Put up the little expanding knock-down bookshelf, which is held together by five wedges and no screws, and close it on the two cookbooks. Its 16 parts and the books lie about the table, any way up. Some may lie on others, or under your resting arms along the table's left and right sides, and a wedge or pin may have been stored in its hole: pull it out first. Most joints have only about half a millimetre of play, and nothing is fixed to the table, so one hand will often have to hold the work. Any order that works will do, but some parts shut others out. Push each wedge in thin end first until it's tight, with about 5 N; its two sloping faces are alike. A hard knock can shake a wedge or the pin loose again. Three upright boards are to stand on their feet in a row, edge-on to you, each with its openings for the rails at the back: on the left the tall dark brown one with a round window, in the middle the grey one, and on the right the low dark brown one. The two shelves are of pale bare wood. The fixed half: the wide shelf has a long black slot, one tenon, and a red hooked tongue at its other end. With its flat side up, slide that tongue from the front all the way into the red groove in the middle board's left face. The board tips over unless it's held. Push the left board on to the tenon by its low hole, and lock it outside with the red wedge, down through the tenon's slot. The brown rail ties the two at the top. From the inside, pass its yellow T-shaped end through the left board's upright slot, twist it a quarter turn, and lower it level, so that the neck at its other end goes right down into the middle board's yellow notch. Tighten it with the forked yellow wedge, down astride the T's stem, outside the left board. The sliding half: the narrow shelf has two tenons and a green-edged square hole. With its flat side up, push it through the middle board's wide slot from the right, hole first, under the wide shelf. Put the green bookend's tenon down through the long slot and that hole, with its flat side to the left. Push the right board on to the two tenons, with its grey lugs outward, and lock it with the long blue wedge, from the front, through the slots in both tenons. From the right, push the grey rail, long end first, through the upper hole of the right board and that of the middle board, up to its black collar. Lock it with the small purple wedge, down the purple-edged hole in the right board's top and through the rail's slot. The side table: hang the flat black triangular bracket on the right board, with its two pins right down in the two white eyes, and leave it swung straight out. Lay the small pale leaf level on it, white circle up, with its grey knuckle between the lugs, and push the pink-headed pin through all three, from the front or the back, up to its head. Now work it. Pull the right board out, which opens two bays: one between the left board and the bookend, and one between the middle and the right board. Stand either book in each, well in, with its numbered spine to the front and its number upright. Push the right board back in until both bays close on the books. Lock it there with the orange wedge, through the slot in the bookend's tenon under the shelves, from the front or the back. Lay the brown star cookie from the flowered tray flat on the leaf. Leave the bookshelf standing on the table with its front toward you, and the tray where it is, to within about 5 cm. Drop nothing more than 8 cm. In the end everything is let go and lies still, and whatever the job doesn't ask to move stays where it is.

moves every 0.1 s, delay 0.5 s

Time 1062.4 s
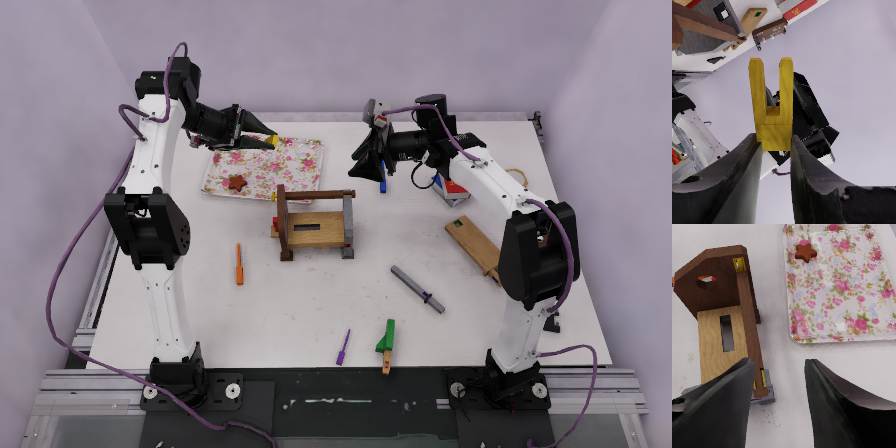C559 R507685399406531514514499599035 L468673404575564518517455588023

R479511489498492503500 L506488494492500483490
R487502491499494503500 L505488492490499482490
R494495494499495503500 L503490489488499480490
R497495495499496503500 L501487488488498480490
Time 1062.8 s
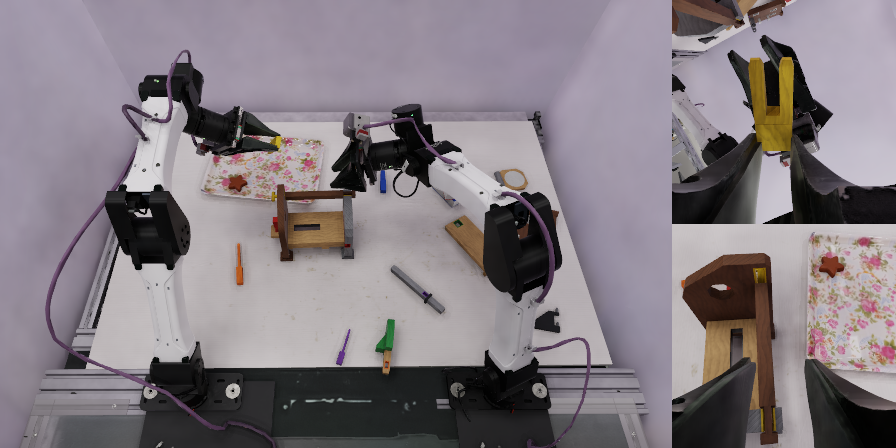C559 R497692397404528504503499600035 L470674403580558513514461591023

R498495494498496503500 L498482487490497479490
R498495494498496503500 L496479487491496479490
R498497495498497502500 L494477486491496479490
R499498497498498501500 L493477487491495479490
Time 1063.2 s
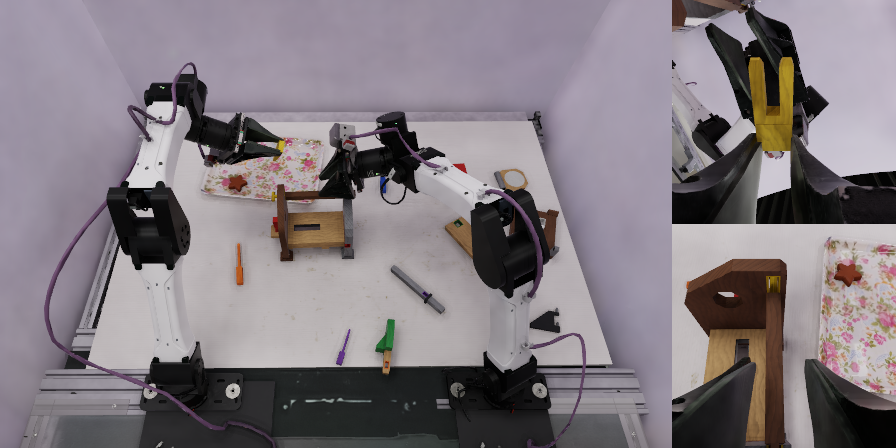C559 R491696395404528499498498600035 L472676401585551507510469595023

L492480488491495478490
L491483488491494478490
L489485491492494479490
L488486493494493480490
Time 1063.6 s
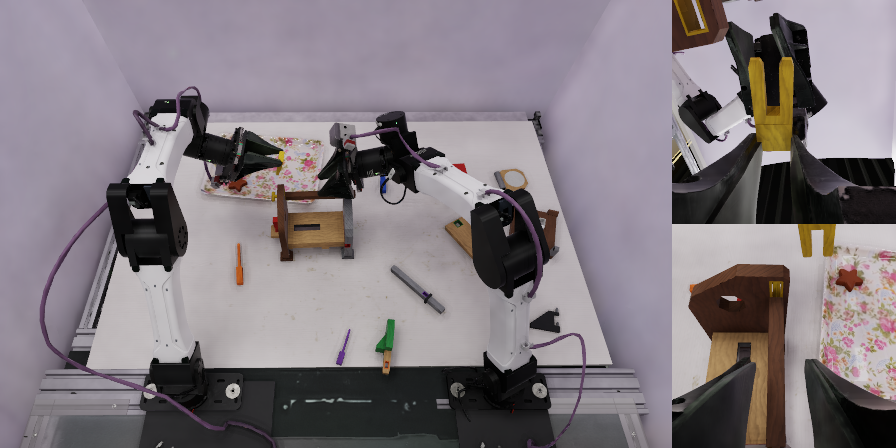C559 R491695394404526497496498600035 L472680398591541502505482598023

R501502500 L490491497498494485490
R501502500 L493497497500496489490
L496498499502497493490
L497493501503498493490
